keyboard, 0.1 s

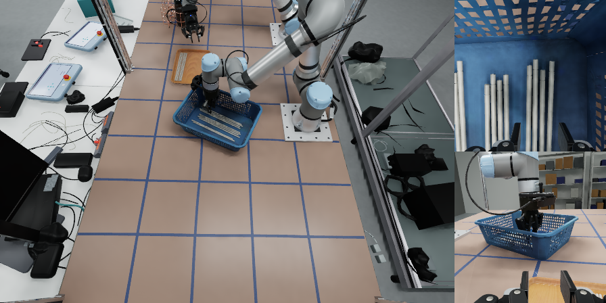R -149 866 1210, 21 14 -97, -98 5 -20, 35. L -45 977 801, 0 100 0, 47 0 88, 40. Camera 1024, 4 87 48, 100 -4 0

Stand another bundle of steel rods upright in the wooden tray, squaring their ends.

L> f6 x1
